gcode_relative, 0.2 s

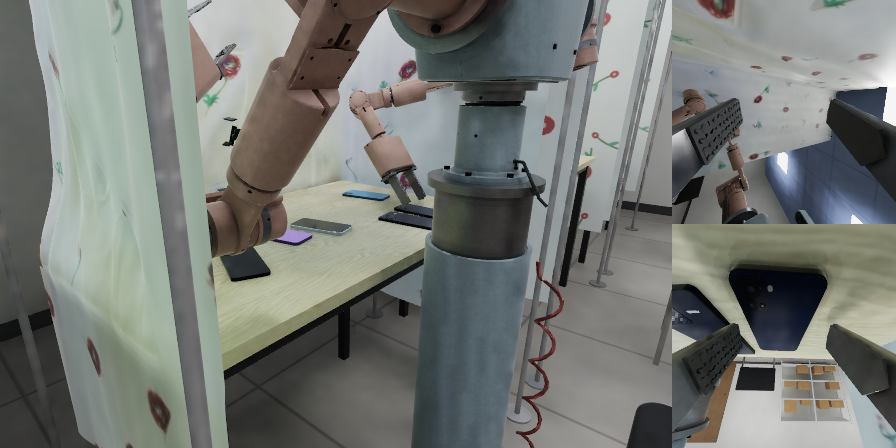R 318 -316 37, -60 -2 -80, 5 -100 -1, 81. L 530 140 444, 31 -82 49, 5 53 85, 82. Camera -259 668 315, 63 -72 -30, -75 -66 0

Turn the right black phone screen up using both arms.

T1 G91 G1 X0.0 Y0.0 Z0.0 A0.0 B0.0 C0.0 S82.0
